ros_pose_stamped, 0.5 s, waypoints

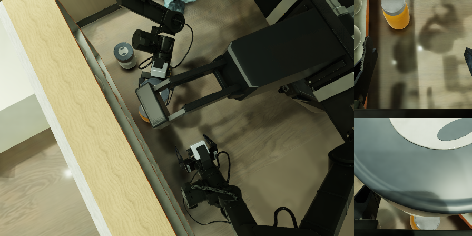R 361 -89 332, 60 71 -37, 78 -62 9, 86. L 317 98 288, 1 -79 -62, -100 3 -5, 101. Camera 382 118 1055, -8 -16 -98, -89 46 0
right_pose: {position: {x: 0.3614, y: -0.0887, z: 0.3318}, orientation: {x: -0.733, y: -0.384, z: -0.521, w: 0.210}}
right_gripper: {position: 0.0860}
left_pose: {position: {x: 0.3173, y: 0.0981, z: 0.2885}, orientation: {x: 0.620, y: -0.651, z: 0.321, w: 0.298}}
left_gripper: {position: 0.1006}

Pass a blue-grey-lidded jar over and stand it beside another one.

right_pose: {position: {x: 0.4897, y: -0.0896, z: 0.3784}, orientation: {x: -0.816, y: -0.157, z: -0.549, w: 0.091}}
right_gripper: {position: 0.0654}
left_pose: {position: {x: 0.2724, y: 0.0845, z: 0.2773}, orientation: {x: 0.644, y: -0.544, z: 0.415, w: 0.341}}
left_gripper: {position: 0.1010}
